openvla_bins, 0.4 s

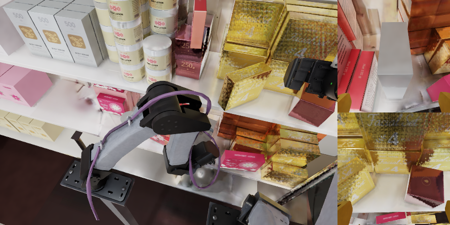R 333 -79 438, 26 -30 92, 95 23 -20, 93. L 132 118 790, 38 -29 88, 89 35 -27, 85. Camera 498, 0 -62 -78

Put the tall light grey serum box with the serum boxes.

128 128 128 128 128 128 255 136 123 141 129 126 130 234
